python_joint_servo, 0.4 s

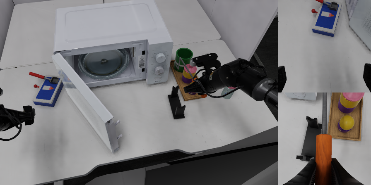R joints 10 66 -46 -5 45 7, 279 -265 187, 47 5 -88, 11 -99 -1, 18. L joints 20 59 -39 -26 40 41, 269 349 220, 66 -4 -75, -6 -100 0, 100. Camera -142 37 796, 58 -12 -80, -19 -98 0
right.servo_j([0.183, 1.145, -0.799, -0.082, 0.781, 0.130])
right.gripper.move(0.018)
left.servo_j([0.351, 1.025, -0.682, -0.452, 0.702, 0.713])
left.gripper.move(0.100)

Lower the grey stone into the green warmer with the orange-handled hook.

right.servo_j([0.572, 1.113, -0.682, -0.433, 0.804, 0.842])
right.gripper.move(0.000)
